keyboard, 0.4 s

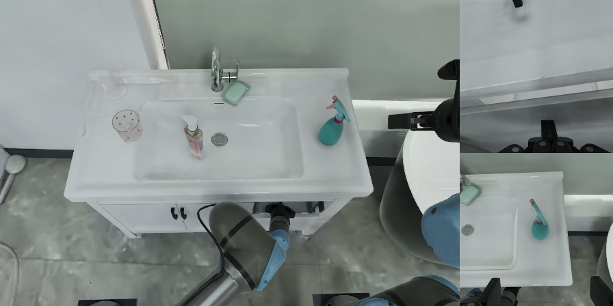R 380 541 351, -2 86 51, 100 2 2, 87. L 239 1333 433, 17 71 68, -97 0 24, 0. Camera 972, 1 89 46, 100 -1 0

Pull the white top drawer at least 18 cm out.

L> d1 s25
